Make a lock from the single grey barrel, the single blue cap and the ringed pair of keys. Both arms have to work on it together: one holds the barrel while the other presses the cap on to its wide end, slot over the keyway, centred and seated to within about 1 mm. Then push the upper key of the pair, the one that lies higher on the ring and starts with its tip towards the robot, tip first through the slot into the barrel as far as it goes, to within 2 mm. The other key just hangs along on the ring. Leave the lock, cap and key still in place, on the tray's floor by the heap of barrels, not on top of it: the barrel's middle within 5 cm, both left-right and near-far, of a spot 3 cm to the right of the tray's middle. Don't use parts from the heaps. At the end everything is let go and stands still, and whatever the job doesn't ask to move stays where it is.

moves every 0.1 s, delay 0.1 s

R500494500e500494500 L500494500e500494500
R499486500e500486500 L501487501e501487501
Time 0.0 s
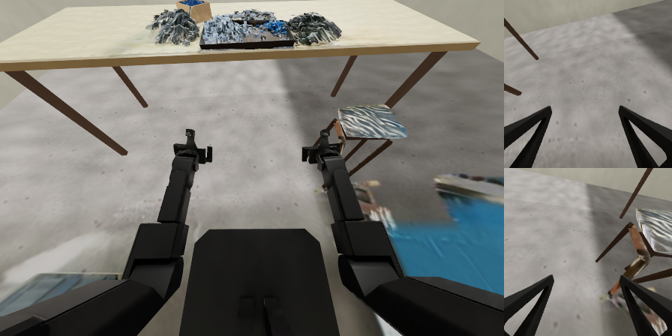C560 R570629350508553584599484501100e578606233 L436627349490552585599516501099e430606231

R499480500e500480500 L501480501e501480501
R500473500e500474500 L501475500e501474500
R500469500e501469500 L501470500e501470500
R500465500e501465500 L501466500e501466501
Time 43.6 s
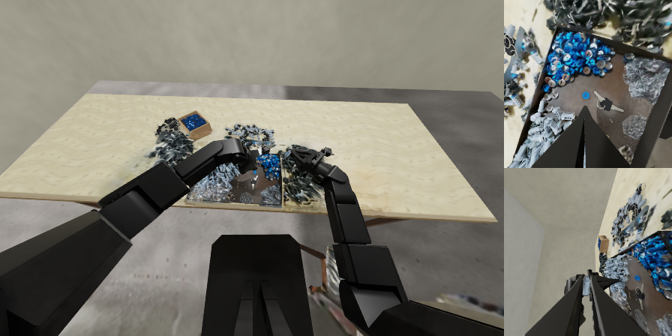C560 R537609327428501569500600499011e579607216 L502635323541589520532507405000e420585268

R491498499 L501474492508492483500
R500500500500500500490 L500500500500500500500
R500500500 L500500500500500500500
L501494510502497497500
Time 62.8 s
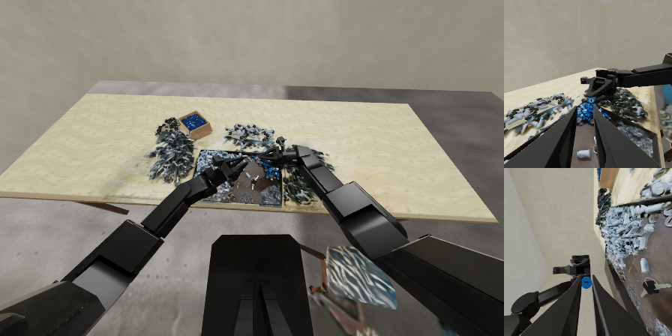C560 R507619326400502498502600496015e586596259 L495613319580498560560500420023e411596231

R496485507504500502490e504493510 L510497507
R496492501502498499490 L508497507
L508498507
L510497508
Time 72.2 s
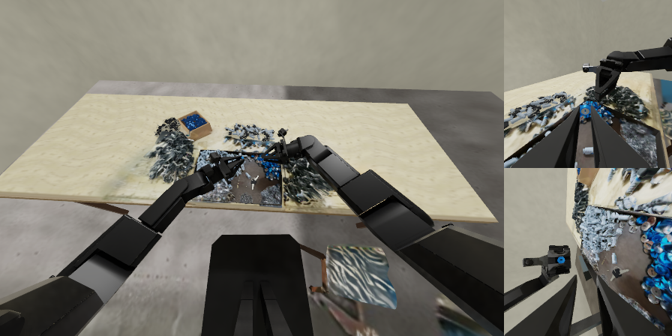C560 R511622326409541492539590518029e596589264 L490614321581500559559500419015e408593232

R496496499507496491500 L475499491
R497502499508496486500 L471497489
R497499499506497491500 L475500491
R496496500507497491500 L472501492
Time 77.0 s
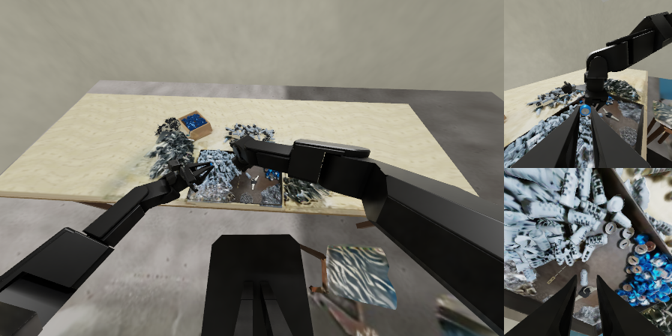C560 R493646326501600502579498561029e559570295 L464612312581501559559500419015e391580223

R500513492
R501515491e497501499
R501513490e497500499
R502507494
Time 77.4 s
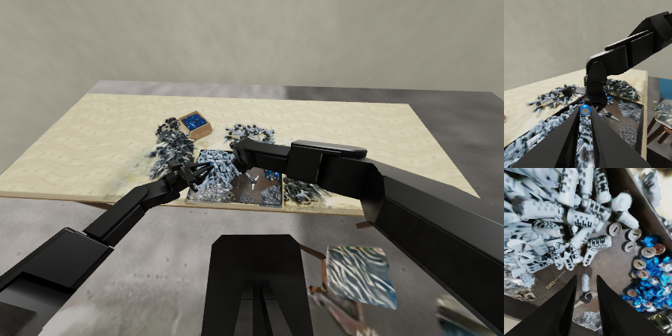C560 R493649325500600501579499561029e558571295 L464612312581501559559500419015e391580223

R500502498
R500501498
R499501498
R499501497
R499501498
R500501498
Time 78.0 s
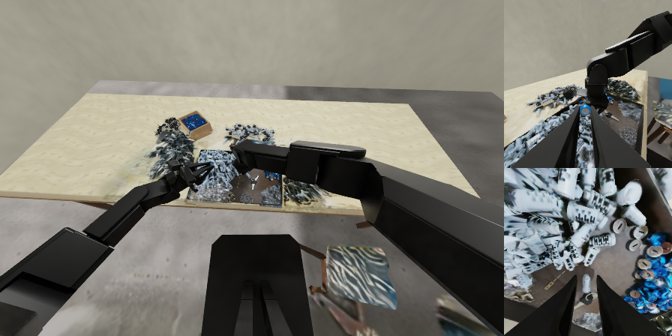C560 R493650325501600500579499561029e557571295 L464612312581501559559500419015e391580223

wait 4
R500502499
R500503499
R500505498
R500505498
R500505497
R500504497
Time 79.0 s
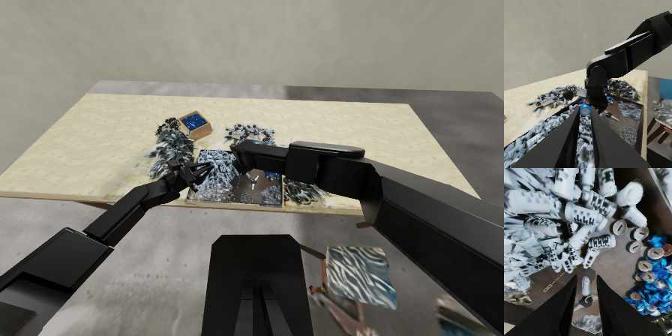C560 R493651325501600501579499561029e557571295 L464612312581501559559500419015e391580223

R500503497499500500470
R500502497499500501470
R500501497500500500484
R501501497
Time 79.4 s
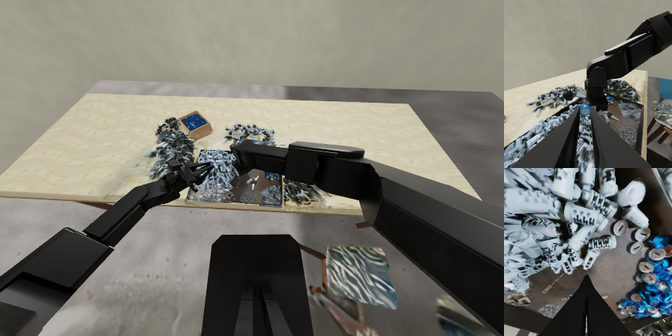C560 R493651325501600501579499561000e557571295 L464612312581501559559500419015e391580223

R500501498
hold
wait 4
R500490500500500500514
R500480500500500500508
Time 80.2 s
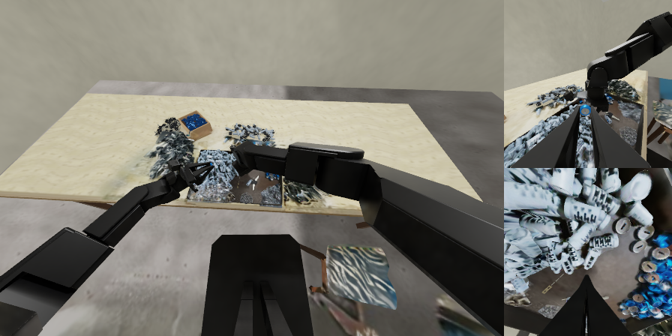C560 R493651324501600500580499561001e557571295 L464612312581501559559500419015e391580223

R498478500501504501508
R501481505502509501500
R502485504502514501500
R501487501502517502500
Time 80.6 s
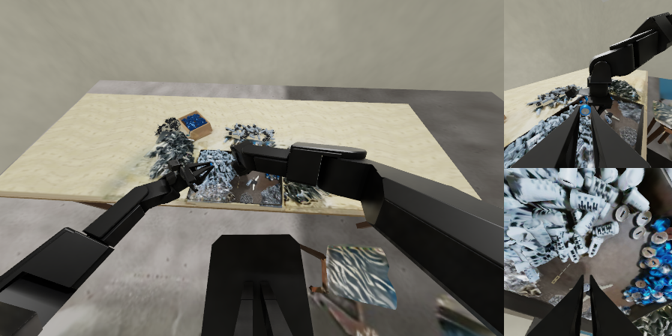C560 R493646322502600500587498550009e558572294 L464612312581501559559500419015e391580223

R500492496501518502500
R500497492500518501500e499505496
R500498493500518501500e497504496
R498495494500517501500
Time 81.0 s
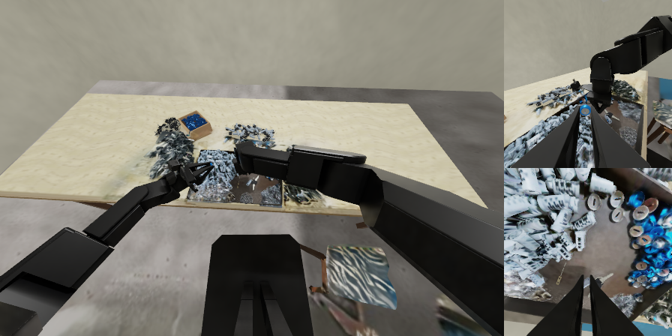C560 R496645321503600501597497524009e558574292 L464612312581501559559500419015e391580223

R495496491500518502505
R491496490500518503505
R491495491500517503505
R494495493500518502500
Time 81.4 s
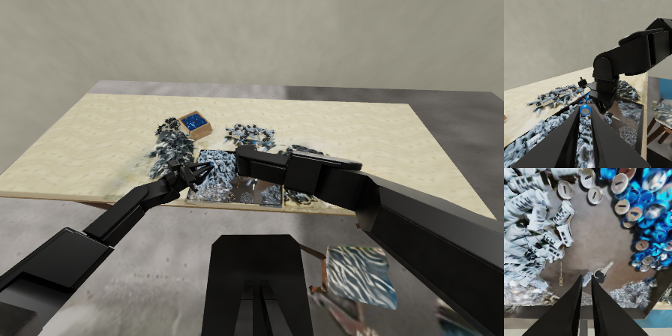C560 R497646317503600500600497500014e557578290 L464612312581501559559500419015e391580223

R495495494500518502500
R494495494500518503500
R494495494501519502500
R495496493501518502500
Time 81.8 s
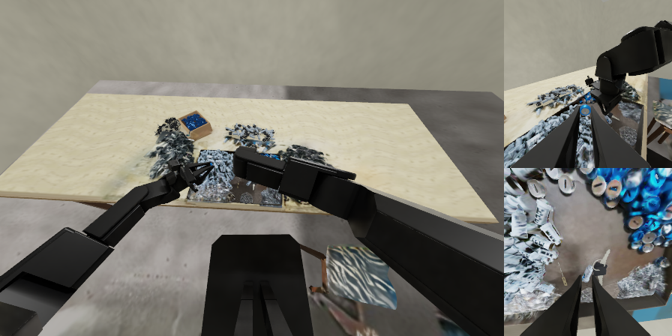C560 R498645314503600500595497469015e555583285 L464612312581501559559500419015e391580223

R493496495500510503500
R495496495500511503505
R498496497501516501505
R492502488496512503500
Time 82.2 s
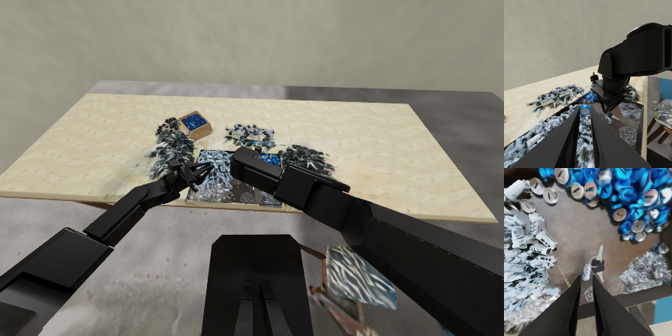C560 R498643314503600504589499455018e553588279 L464612312581501559559500419015e391580223

R493509488495508503500
R502504502500508500500
R503502503500507500500
R497502497498503501500
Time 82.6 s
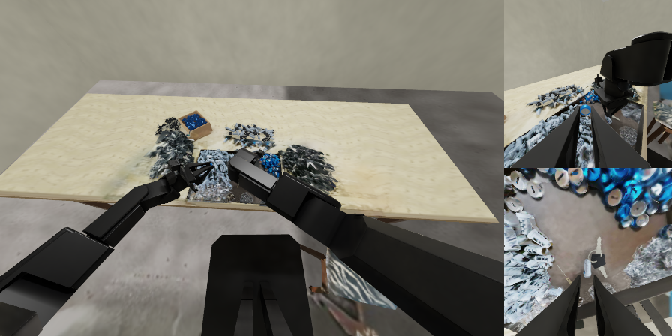C560 R497646311501600501583499445019e548593271 L464612312581501559559500419015e391580223

R497499500
hold
hold
hold
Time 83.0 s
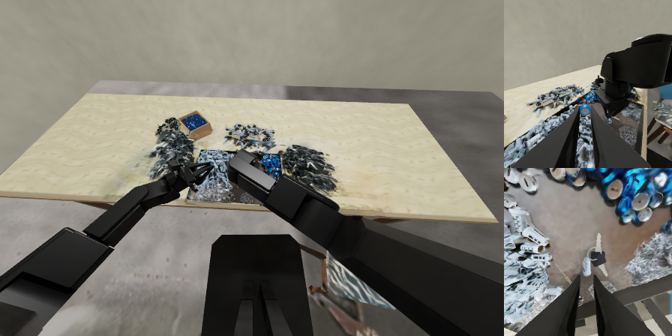C560 R496646311501600500583499445019e547594271 L464612312581501559559500419015e391580223

hold
hold
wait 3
R500503500500498500500
R499506498500496500500
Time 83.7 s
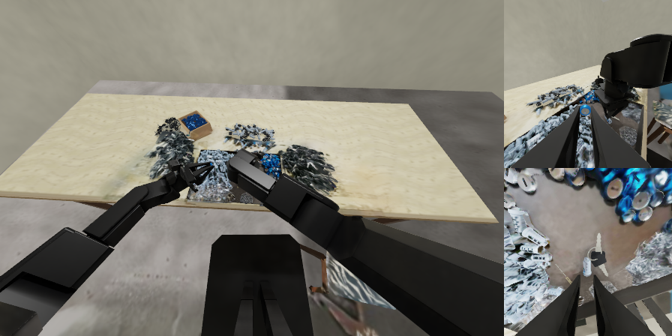C560 R496646311501600500583499445019e547594270 L464612312581501559559500419015e391580223

R500509496500497500500
R500511493
R499509492
R499507494
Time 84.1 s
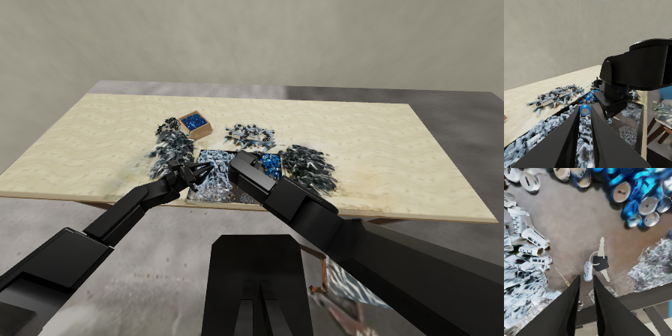C560 R496648311501600501585500447019e547595268 L464612312581501559559500419015e391580223

R499508496e500501498
R500511494e499502496
R502510497
R501507496
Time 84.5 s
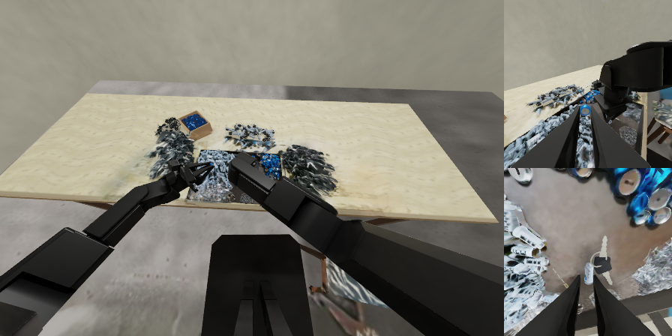C560 R496650311500600501585500447019e546596268 L464612312581501559559500419015e391580223

R500504494
R500502496
R501502497
R501502497
R501502497
R501502497
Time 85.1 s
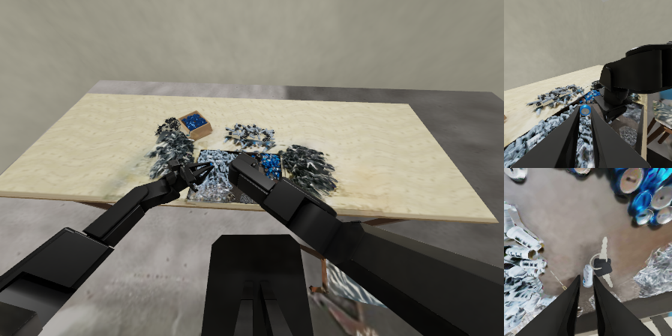C560 R496652311500600500585500447019e546596267 L464612312581501559559500419015e391580223

R501501498
hold
hold
hold
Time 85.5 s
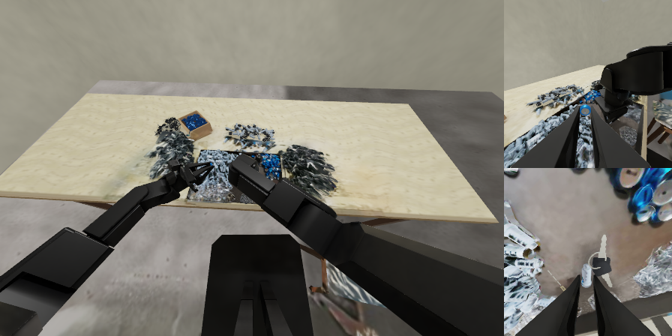C560 R496652310500600500585500447019e546596267 L464612312581501559559500419015e391580223

R502499502
R503499504
R503499506
R504498507
R506499508
R507498510
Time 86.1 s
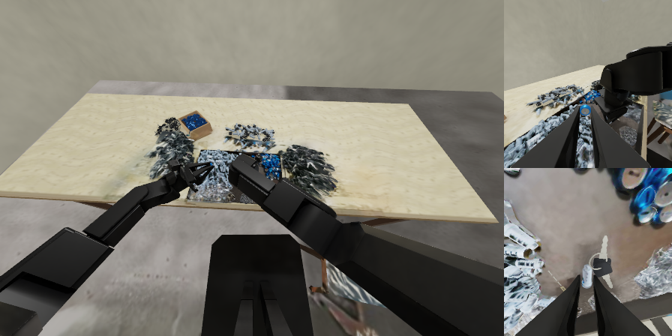C560 R496652310500600500585500448019e546596267 L464612312581501559559500419015e391580223

R508498512
R508497513
R508497512
R506497509
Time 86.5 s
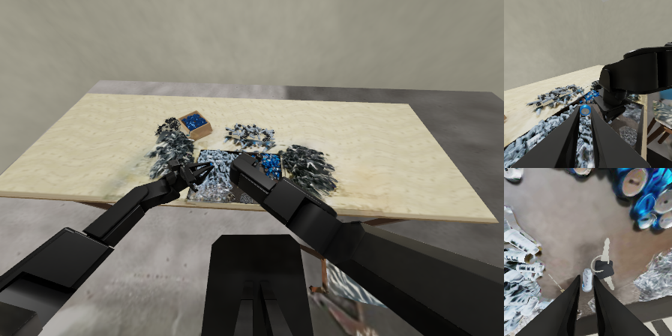C560 R496653311500600500586500448019e546596267 L464612312581501559559500419015e391580223

R506497508
R506497508
R506497508
R504497507
